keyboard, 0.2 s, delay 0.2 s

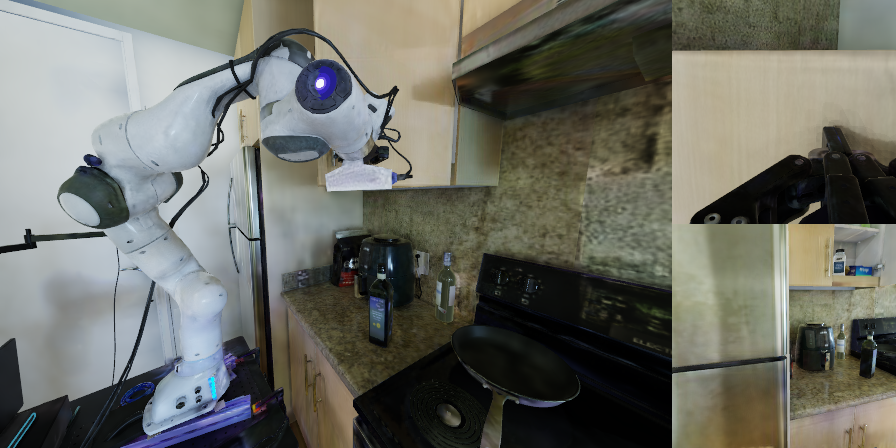R 88 -84 608, 30 17 94, -95 1 30, 0. Camera 563, 0 14 99, 100 1 0

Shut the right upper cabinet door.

> d3 w29 e2
